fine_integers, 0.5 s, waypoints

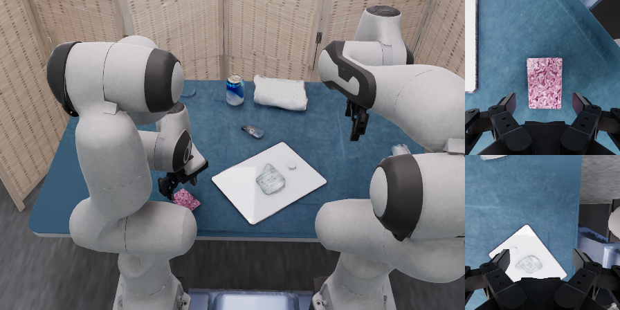R 332 -260 306, 2 0 -100, -100 4 -2, 85. L 333 201 44, 0 0 -100, -69 72 0, 76. Camera -523 48 1098, 69 0 -73, 0 -100 0
33163,-25995,30639,-21646,22535,-161,8489,33303,20092,4438,-11646,29166,-50,7627

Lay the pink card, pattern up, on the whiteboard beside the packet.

35350,-24120,26352,-22064,22129,-172,8488,32283,19358,1833,-11760,29208,4,7600
